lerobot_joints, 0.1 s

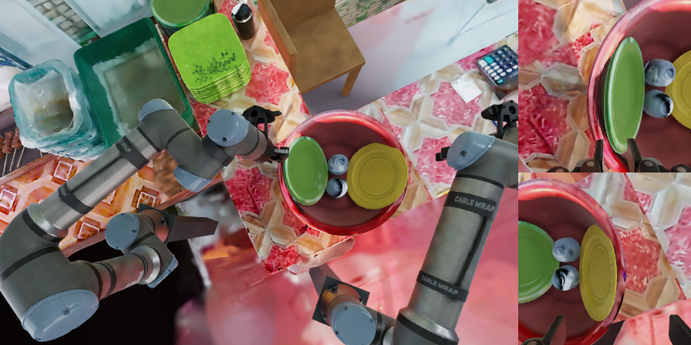R joints -92 -97 -80 -98 108 -22, 520 -457 534, -8 31 -95, 31 -90 -32, 88. L joints -117 -87 -100 -72 78 -45, 372 -13 496, 7 -27 -96, 28 -92 28, 24. Camera 219 -114 1382, 11 14 -98, 35 -93 -10
{"right_j1.pos": -92.3, "right_j2.pos": -97.5, "right_j3.pos": -80.0, "right_j4.pos": -98.3, "right_j5.pos": 107.6, "right_j6.pos": -22.2, "right_grip.pos": 100, "left_j1.pos": -116.9, "left_j2.pos": -86.7, "left_j3.pos": -100.4, "left_j4.pos": -72.3, "left_j5.pos": 78.2, "left_j6.pos": -45.1, "left_grip.pos": 28}

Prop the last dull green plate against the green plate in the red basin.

{"right_j1.pos": -92.3, "right_j2.pos": -97.5, "right_j3.pos": -80.0, "right_j4.pos": -98.3, "right_j5.pos": 107.6, "right_j6.pos": -22.2, "right_grip.pos": 100, "left_j1.pos": -114.7, "left_j2.pos": -81.8, "left_j3.pos": -99.0, "left_j4.pos": -79.0, "left_j5.pos": 77.7, "left_j6.pos": -42.7, "left_grip.pos": 28}
